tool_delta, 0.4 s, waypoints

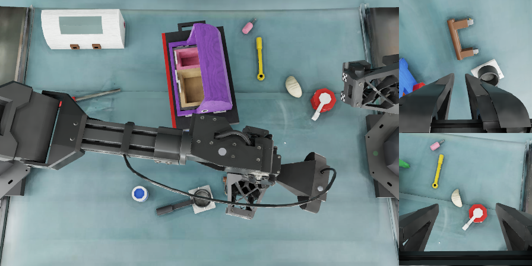R 272 510 251, -14 71 69, 98 2 17, 65. L 83 665 91, 0 100 0, -22 0 -97, 12. Camera 783, 0 97 26, 100 0 0

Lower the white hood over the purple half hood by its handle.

R499499503498501499501 L507493544501499484501
